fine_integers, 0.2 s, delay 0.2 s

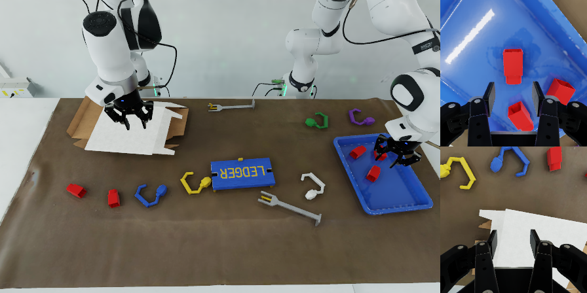R 501 -288 232, 1 -1 -100, 9 -100 1, 49. L 557 575 96, 2 0 -100, -65 -76 -1, 48. Camera 1041 -46 876, -58 3 -82, 2 100 2
50144,-28755,23206,31317,1406,98,4861,55703,57534,9645,-29453,10835,-257,4779

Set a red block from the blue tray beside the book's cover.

50145,-28755,23200,31320,1407,99,4828,56112,57354,8944,-29521,10787,9,4828
